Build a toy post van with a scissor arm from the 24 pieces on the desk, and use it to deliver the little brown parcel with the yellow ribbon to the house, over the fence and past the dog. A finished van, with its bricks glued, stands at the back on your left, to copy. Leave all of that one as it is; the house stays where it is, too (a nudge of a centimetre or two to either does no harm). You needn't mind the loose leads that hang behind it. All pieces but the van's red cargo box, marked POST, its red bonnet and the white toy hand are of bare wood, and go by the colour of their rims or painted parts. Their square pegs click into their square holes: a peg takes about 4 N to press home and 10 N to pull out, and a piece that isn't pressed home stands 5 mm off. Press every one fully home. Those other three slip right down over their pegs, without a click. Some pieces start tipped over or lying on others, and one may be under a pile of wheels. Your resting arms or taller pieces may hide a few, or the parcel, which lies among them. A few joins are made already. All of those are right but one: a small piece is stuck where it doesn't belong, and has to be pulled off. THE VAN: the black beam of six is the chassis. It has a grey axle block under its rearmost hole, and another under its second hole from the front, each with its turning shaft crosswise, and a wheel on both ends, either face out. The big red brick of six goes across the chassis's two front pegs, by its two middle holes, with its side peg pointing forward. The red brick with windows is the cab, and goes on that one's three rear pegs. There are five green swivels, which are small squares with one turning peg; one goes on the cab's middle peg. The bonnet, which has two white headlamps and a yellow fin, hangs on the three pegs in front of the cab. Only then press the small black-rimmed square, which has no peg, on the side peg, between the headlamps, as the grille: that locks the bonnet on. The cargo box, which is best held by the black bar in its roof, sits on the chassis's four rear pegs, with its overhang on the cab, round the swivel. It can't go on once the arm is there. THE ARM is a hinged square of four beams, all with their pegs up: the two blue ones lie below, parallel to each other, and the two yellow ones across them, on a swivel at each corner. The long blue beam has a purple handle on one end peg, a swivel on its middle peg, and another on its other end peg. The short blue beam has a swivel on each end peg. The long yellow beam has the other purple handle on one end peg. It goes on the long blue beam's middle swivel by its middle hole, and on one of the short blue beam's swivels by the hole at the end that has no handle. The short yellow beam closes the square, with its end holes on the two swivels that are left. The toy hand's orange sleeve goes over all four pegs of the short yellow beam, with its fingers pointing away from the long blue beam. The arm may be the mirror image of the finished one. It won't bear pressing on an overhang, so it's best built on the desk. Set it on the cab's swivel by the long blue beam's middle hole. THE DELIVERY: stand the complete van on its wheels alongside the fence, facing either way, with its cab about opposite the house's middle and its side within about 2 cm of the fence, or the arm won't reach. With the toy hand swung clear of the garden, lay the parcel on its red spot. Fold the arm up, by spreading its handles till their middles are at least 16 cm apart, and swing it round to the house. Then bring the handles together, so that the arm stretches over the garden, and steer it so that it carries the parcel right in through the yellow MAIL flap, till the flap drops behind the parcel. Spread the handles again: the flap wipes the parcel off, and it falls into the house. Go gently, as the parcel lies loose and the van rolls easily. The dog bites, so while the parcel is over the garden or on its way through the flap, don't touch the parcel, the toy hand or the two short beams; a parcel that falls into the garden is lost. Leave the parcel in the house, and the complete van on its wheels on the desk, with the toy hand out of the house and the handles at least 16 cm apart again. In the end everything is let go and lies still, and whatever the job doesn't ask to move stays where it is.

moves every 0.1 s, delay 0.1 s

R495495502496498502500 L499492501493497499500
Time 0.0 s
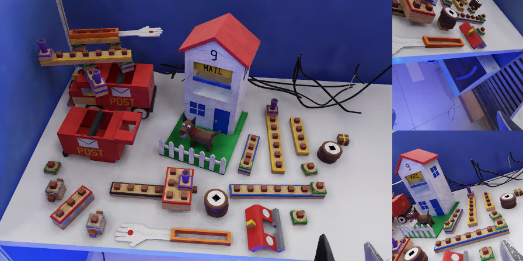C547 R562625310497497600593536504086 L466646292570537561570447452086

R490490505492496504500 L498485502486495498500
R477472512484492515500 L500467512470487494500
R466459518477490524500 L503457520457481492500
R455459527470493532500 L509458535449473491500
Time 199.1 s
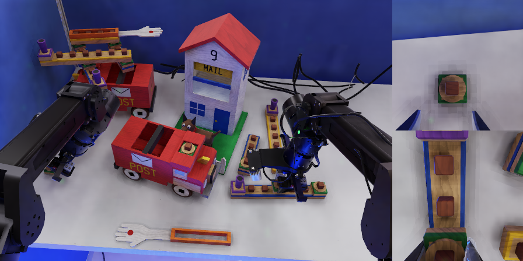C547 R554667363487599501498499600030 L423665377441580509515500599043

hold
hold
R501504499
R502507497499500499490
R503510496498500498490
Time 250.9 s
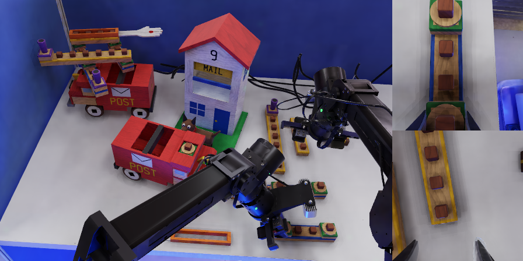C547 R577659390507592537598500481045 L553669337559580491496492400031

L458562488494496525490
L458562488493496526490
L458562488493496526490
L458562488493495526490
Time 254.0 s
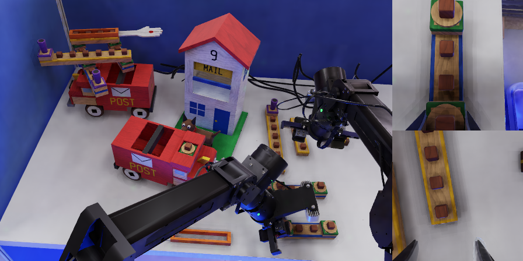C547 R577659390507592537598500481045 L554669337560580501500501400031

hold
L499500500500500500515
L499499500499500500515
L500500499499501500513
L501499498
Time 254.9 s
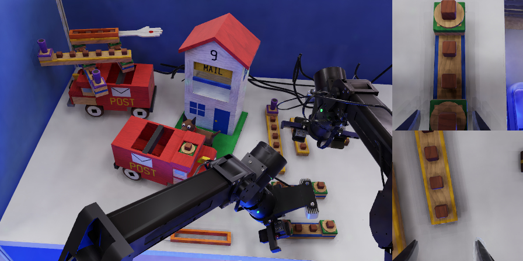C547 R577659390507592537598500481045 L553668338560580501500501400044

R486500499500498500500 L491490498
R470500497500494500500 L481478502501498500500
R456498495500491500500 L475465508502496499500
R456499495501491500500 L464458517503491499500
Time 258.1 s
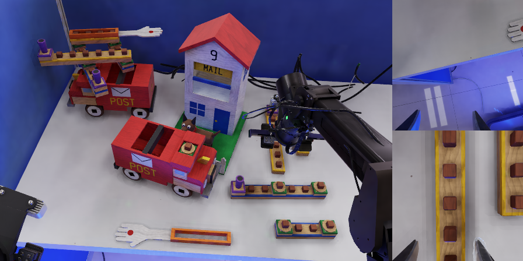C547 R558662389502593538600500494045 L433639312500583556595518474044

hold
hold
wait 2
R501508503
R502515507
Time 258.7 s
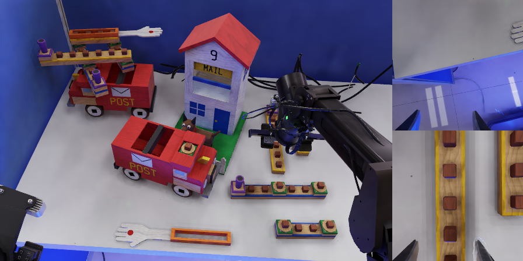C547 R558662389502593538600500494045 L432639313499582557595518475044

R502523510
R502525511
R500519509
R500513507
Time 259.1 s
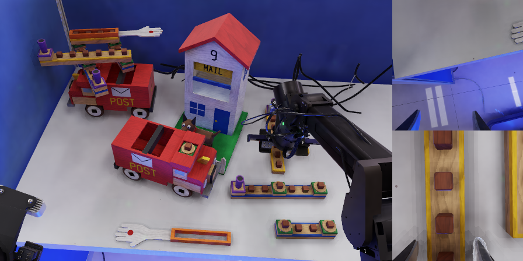C547 R558670392503593537600500493045 L432639313499582557595518475044

R499505505501500500460
R499501502501500500460
R500500500501499500469
R501499500501499500470
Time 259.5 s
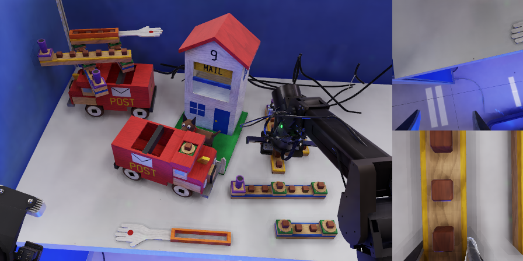C547 R558673393503593538600500493031 L432639313499582557595518475044

R500499500500499500470
R500500500500499500470
hold
hold
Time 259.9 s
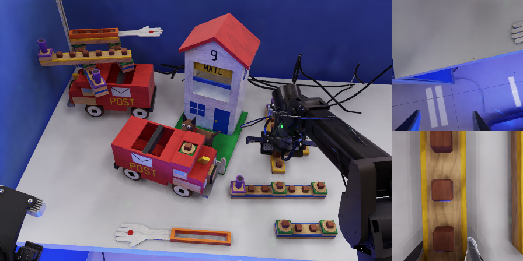C547 R558673393502592538600500494031 L432639313499582557595518475044

hold
hold
R500492500
R500484500
R500472494
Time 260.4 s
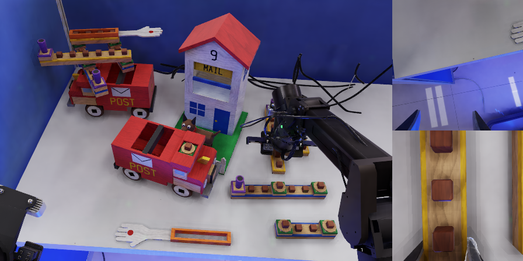C547 R558672393502593538600500494031 L432639313499582557595518475044

R500463489
R502459470
R503461453
R504470442500499500490
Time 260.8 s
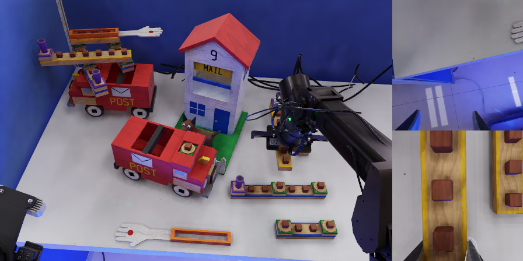C547 R560661385502593537600500494031 L432639313499582557595518475044

R504477441
R504488438
R505494438502498501490
R504501446
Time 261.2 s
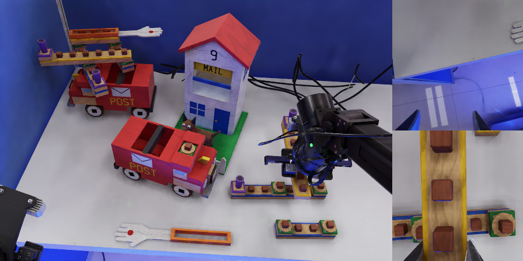C547 R562654360502593536600500495031 L432639313499582557595518475044

R504505455
R502508474
R500508489
R499504499
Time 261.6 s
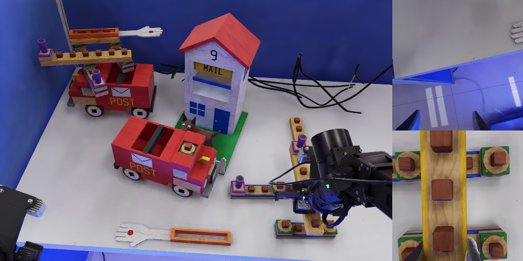C547 R564656344502593537600500496031 L432639313499582557595518475044

hold
R498498502
R498498502
R499499501
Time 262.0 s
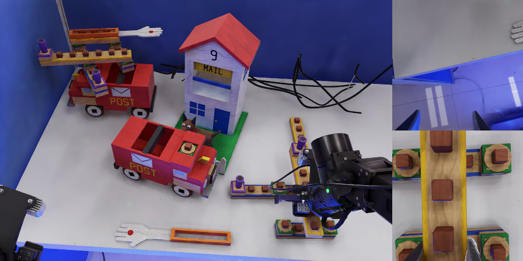C547 R564657344501593538600500496031 L432639313499582557595518475044

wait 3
R492499505501500500490
R484499510503500499490
R476503515505501499490
R474506517506503499490
R483509513504503500490
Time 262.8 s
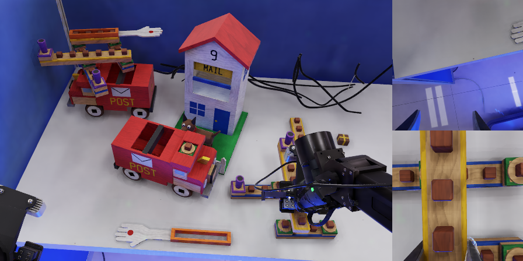C547 R557658347501591542600500498031 L432639313499582557595518475044

R493509508502503500490
R501507504
R502504502
R502503500
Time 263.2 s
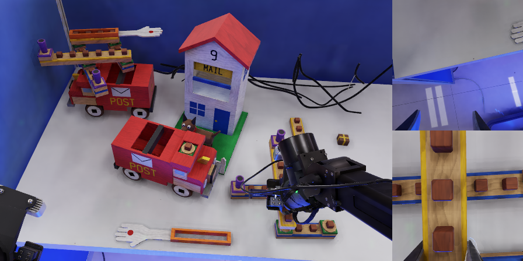C547 R553660350501590544600501496031 L432639313499582557595518475044

R502502500
R502502500
R502502500
R501502500
hold
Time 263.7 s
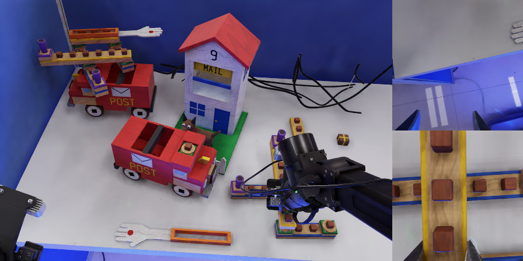C547 R553660350502590544600500495031 L432639313499582557595518475044

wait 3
R501502500
R501504500
R501506500
R501506501
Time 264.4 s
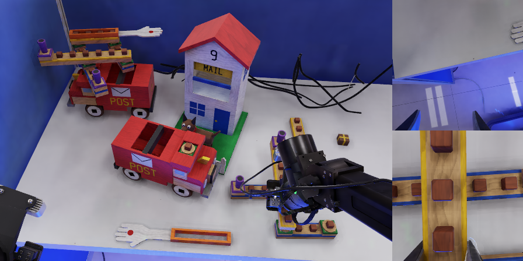C547 R553661350502590544600500495031 L432639313499582557595518475044

R501503501
R500502500
R500501500
R501501501
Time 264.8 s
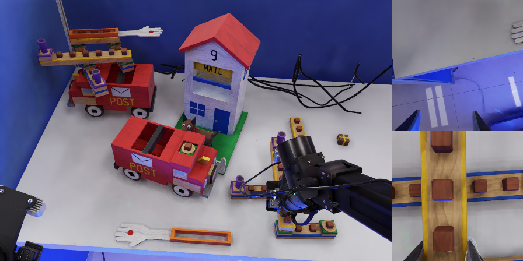C547 R553662350502590544600500495031 L432639313499582557595518475044

hold
hold
hold
hold
R500500501
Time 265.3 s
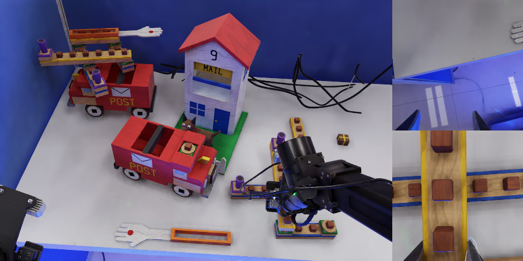C547 R553663350502590544600500495031 L432639313499582557595518475044

R500501501499500500490
R500502502497500500490
R500503501496500500490
R500503500495500500490
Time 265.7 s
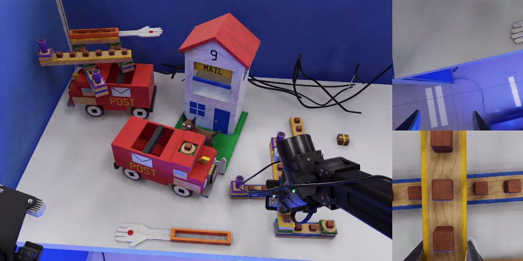C547 R553663351502590543600500495031 L432639313499582557595518475044

R500503499495500500490
R500504497496500500490
R500504496497500500490
R500504495
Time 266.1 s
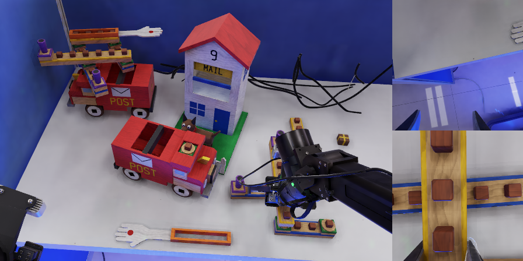C547 R553662352502591540600500494031 L432639313499582557595518475044

R500504495
R500504495
R501504496
R501504496
R501503496
R501503496
R501503496
R501503496
R501503496
R500502497
R500502498
R500502498
R500499498
R501496498
R501493498
R500490499
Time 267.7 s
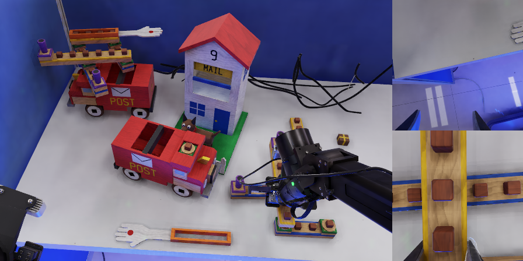C547 R554662351503592538600499494031 L432639313499582557595518475044

R500485501
R499479506
R498476509505500501490
R498474513507500501490
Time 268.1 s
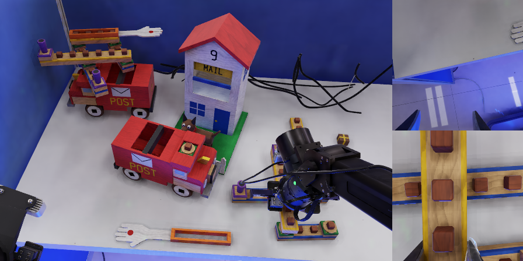C547 R554661348503595532600498495031 L432639313499582557595518475044

R498479513507500501490
R498483513507500501490
R498486513507500502490
R497486514508500502490
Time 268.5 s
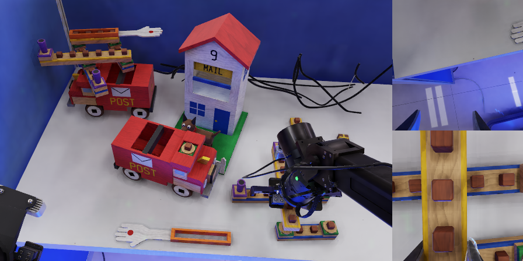C547 R554659347503595531600498495031 L432639313499582557595518475044

R497486514508500501490
R497486514508500501490
R498489512507500501490
R499493507504500500490
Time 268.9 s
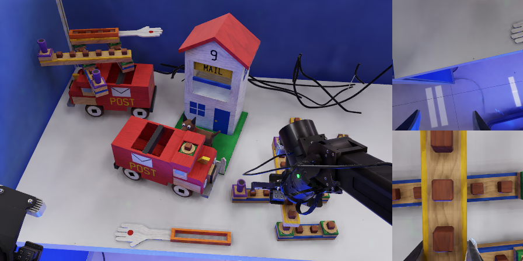C547 R554657350502594535600500495031 L432639313499582557595518475044

R500496504
R500498502
hold
hold
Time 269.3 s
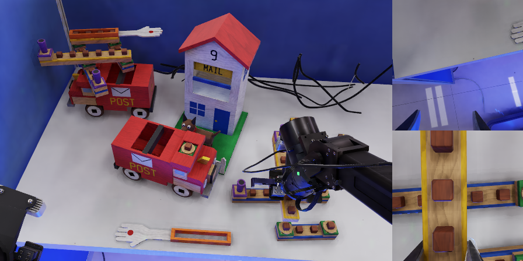C547 R554655351502593538600500494031 L432639313499582557595518475044

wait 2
R505500495
R510500489
R518502484
R523504483
R520505486
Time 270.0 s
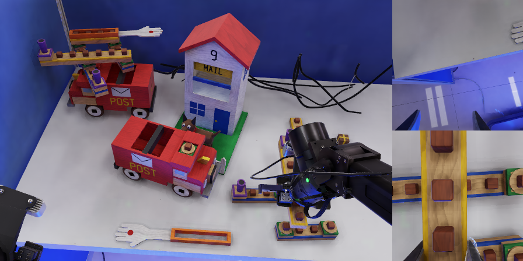C547 R558656347503593537600499494031 L432639313499582557595518475044

R514504489
R506502495
R501501498
hold
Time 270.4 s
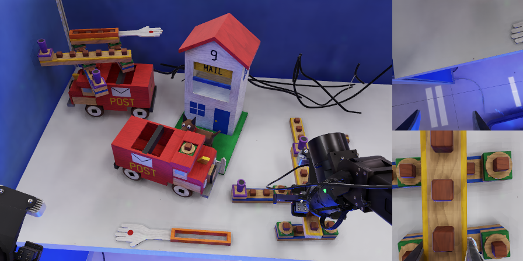C547 R564657343503593537600499494031 L432639313499582557595518475044

hold
hold
hold
R492501505
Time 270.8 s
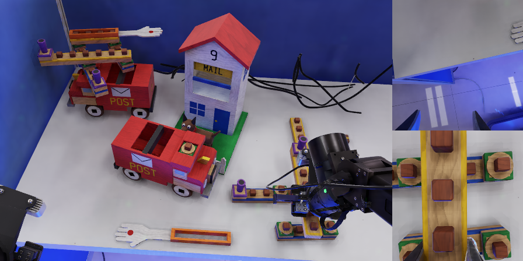C547 R564657343503593537600499494031 L432639313499582557595518475044

R485501509502500501490
R476504514505501501490
R474507516507502500490
R483509513505502500490
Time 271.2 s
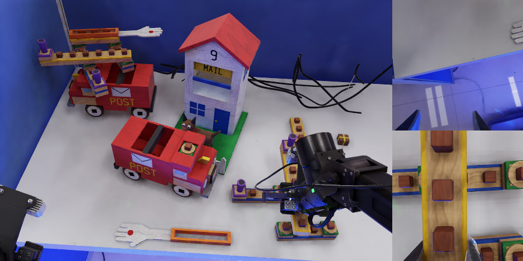C547 R557658346501591541600500496031 L432639313499582557595518475044

R493510507502502500490
R500507503
R501504501
R501502501
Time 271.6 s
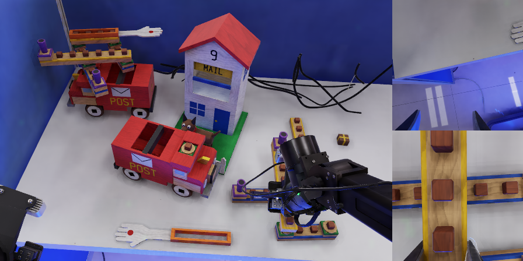C547 R554660348501590543600501495031 L432639313499582557595518475044

R501502501
R501502501
R501502500
hold
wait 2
